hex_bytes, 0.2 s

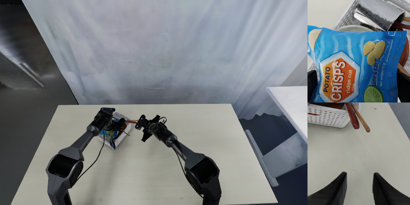R -12 790 495, -26 79 56, 51 -38 77, 30. L -242 810 503, -15 92 36, 99 13 7, 93. Camera 955, 2 75 66, 100 -3 0

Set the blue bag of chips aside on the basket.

800800800800800800B3B7FD80581080080080016C
